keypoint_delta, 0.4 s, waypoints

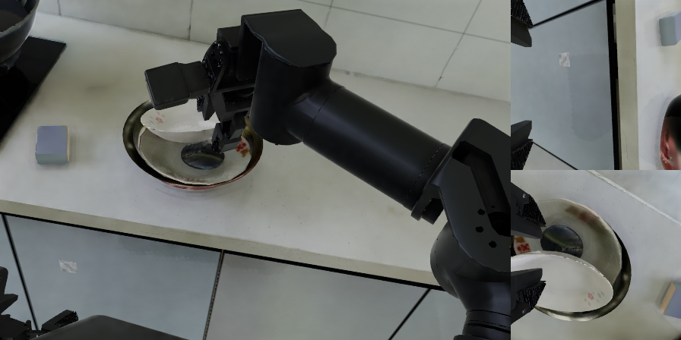R 19 551 635, -15 91 40, -41 -42 81, 37. L -212 771 414, 22 58 78, 97 -4 -24, 82. Camera 708, 12 70 70, 99 -17 0

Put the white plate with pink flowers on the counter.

R498514506485485530515516471
